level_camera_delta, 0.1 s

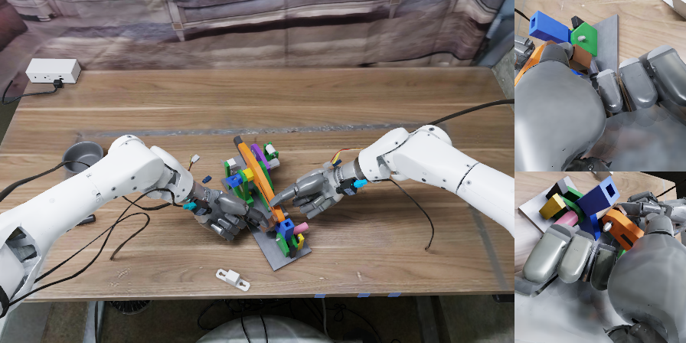R 39 774 441, -82 18 -55, 1 -94 -33, 44, tips -46 -134 237, -44 -191 237, -14 -141 137, 7 -140 130, 21 -146 122. L 15 809 411, 82 19 -54, -12 98 15, 25, tips -58 153 218, -59 188 219, -25 149 131, -6 151 126, 10 156 118. Camera 877, 0 82 57, 100 0 0

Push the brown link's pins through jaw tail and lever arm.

R500500500500500500502t500500500i500500500m500500500r500500500l500500500 L503500501501497498475t500500500i500500500
